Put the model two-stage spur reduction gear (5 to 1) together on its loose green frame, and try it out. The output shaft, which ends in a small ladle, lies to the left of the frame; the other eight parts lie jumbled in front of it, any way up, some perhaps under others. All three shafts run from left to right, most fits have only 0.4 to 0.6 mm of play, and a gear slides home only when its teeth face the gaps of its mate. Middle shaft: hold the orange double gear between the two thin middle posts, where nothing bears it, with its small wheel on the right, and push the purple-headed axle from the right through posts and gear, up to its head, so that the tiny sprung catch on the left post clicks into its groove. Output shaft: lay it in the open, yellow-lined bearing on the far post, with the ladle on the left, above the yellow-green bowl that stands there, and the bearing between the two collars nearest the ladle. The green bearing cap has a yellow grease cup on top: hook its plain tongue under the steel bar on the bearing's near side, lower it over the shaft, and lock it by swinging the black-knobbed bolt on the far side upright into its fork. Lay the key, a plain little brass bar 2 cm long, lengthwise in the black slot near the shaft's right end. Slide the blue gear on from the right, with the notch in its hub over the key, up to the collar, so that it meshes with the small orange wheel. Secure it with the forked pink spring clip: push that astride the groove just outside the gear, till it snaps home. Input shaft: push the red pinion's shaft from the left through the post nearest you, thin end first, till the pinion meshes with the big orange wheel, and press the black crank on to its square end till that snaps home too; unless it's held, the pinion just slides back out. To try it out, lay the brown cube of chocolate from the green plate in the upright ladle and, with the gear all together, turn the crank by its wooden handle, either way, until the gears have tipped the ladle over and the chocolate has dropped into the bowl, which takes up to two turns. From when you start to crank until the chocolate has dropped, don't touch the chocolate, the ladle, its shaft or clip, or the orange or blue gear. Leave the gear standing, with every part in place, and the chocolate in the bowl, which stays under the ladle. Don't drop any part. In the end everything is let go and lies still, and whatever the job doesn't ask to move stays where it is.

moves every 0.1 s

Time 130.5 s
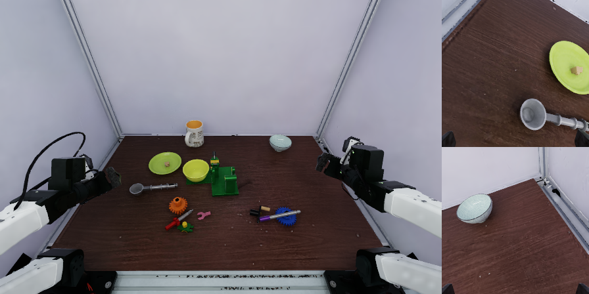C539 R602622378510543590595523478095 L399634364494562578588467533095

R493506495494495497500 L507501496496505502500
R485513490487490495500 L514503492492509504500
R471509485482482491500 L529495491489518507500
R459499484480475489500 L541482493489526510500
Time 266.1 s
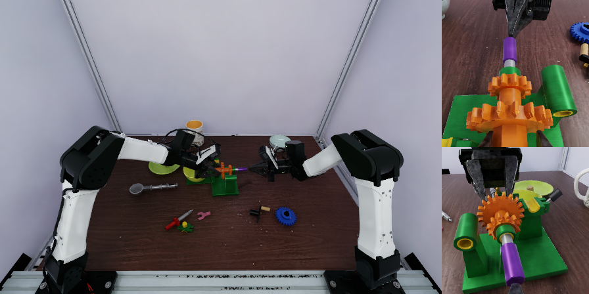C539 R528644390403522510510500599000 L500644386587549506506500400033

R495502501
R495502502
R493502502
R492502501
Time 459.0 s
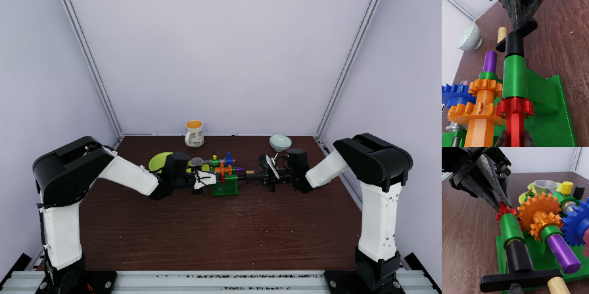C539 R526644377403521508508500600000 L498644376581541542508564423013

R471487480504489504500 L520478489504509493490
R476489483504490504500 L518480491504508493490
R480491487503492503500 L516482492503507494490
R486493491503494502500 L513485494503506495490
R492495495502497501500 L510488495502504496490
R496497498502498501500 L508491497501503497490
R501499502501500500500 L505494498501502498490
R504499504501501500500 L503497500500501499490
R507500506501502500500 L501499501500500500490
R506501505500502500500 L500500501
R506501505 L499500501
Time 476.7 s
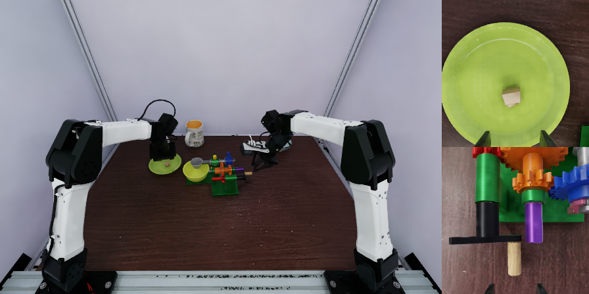C539 R532639387452587495490501600032 L439650410490591541598501521039

L501515508503491501500
L495521513503493501500
L494525515502495501500
L493526515502495501500
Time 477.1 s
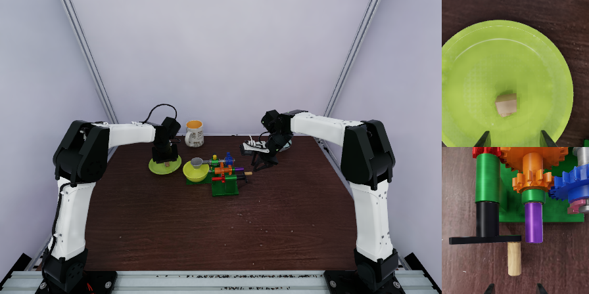C539 R532639387452587495490501600032 L439655412489591541597501524039

L492526513501496502500
L493521510501496502500
L495516509501497502500
L495511507501497502500
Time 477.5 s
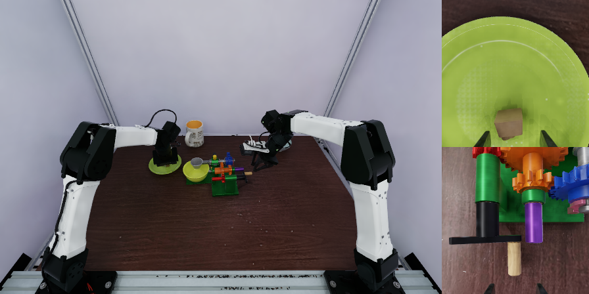C539 R532639387452587495490501600032 L438661413488591540597502526039

L496509506501497502500
L496506505502498502500
L497503505502498501500
L497503505502498502500
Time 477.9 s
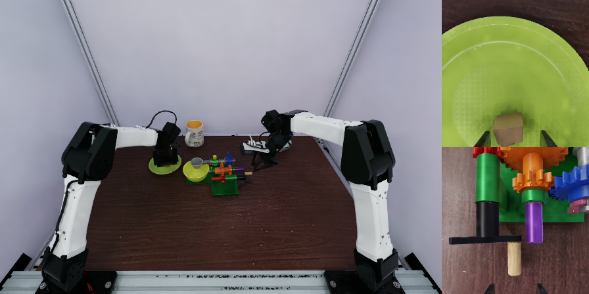C539 R532639387452587495490501600032 L438662414488591540597502526039

L496503504501498502500
L496504503501498502500
L497503503
L497502503
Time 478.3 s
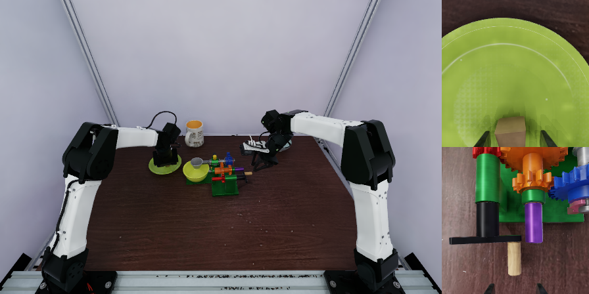C539 R532639387451587495490501600032 L437662414486590540596503526039

L499501502
hold
L500498501
L501498501
